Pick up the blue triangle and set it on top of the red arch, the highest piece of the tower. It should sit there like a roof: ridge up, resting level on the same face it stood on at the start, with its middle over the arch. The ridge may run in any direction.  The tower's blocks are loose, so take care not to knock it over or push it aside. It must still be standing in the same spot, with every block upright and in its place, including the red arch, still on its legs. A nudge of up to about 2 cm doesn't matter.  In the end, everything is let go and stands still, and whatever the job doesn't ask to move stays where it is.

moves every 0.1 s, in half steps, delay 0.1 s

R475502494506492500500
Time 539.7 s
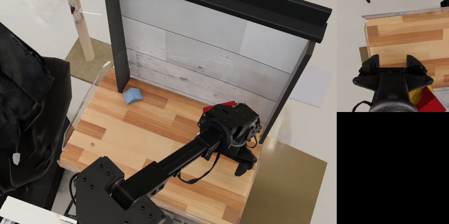C564 R525695314494599490413500548056

R448504486511486499500
R430504496513482498500
R426502509516482494500
R425504513518480497500
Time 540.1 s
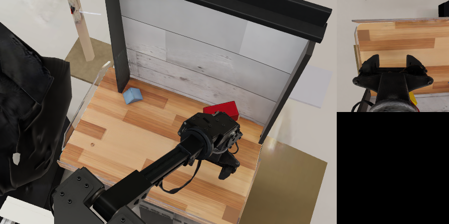C564 R514697313495600496408498540056

R447502509511486497500
R453504517511486497500
R445508530516484496500
R431510534515482498500
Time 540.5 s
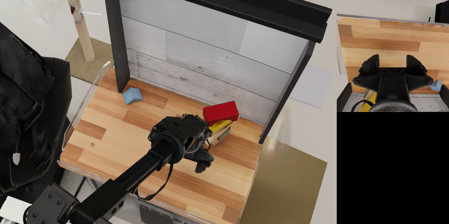C564 R503698318497600504404496528056

R451506523511488499500
R458508529511486499500
R454512543513484498500
R445514550515482498500
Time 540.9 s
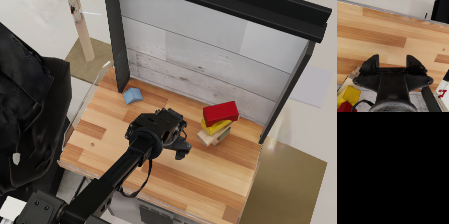C564 R495699324497599511402495518056

R459512532509488498500
R468512536509488498500
R471514556513486498500
R465518563515482500500
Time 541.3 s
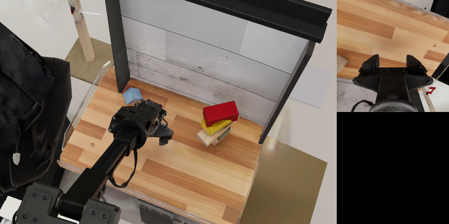C564 R487702332496598517400495508056

R474510544511486499500
R482510545511488499500
R486512561515484498500
R486514562513484498500
